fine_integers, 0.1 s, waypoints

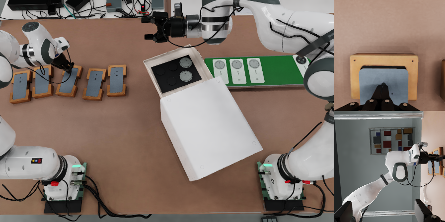R 525 111 402, -2 100 0, 0 0 -100, 89. L 552 590 50, 0 1 -100, -11 -99 -1, 3. Camera -76 3 1047, 35 2 -94, -1 -100 -2
52502,11060,40184,-15756,-108,159,8888,55235,58956,4987,-31286,1798,-59,298

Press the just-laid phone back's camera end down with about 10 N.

52532,11060,40216,-15684,-110,142,8936,55439,58793,4385,-31449,1824,13,24
